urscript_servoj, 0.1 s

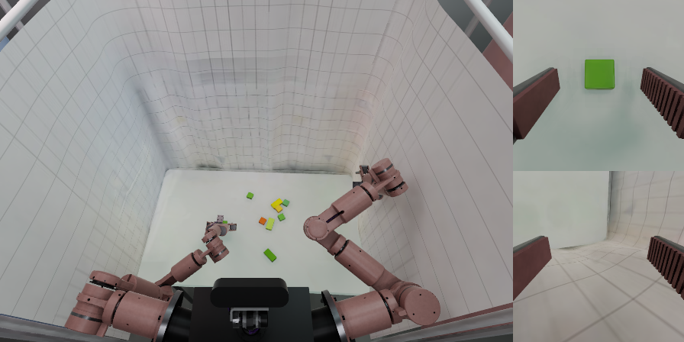R joints -157 -124 -3 -106 101 -90 36, 474 -411 332, 55 2 -83, 83 -2 55, 81. L joints -96 -116 136 -96 34 90 -49, 441 150 24, 52 -4 -85, -9 -100 0, 74. Camera -132 -23 1340, 55 1 -83, 0 -100 -1
servoj([-2.7458, -2.1698, -0.0485, -1.8535, 1.7633, -1.5647, 0.6276]) # right
rq_move(0) # right
servoj([-1.6771, -2.0228, 2.3746, -1.6691, 0.6009, 1.5780, -0.8628]) # left
rq_move(25) # left

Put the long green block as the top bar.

servoj([-1.7251, -2.0277, 2.3979, -1.7511, 0.5866, 1.6993, -0.8274]) # left
rq_move(14) # left
